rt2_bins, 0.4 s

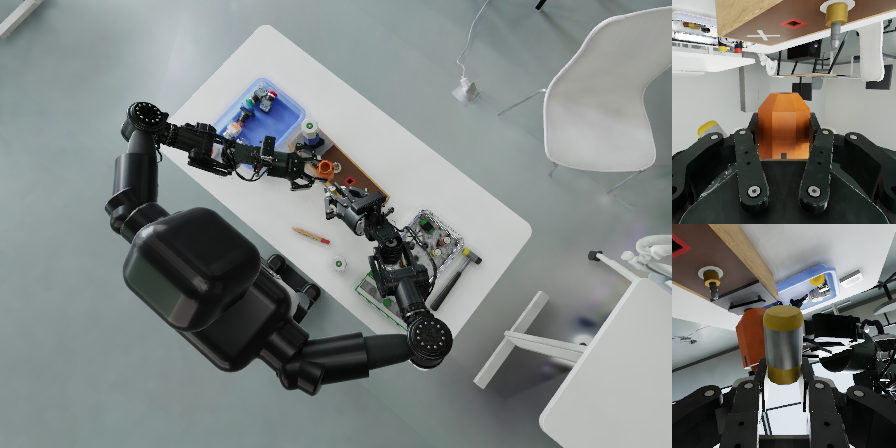R 361 -7 236, 19 85 -49, -90 35 26, 25. L 396 52 188, 57 -79 -24, 81 58 0, 49. Camera 143 -203 1316, 14 11 -98, 65 -76 0

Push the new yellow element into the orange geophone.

0 138 142 159 181 103 118 255 128 128 128 128 128 128 238
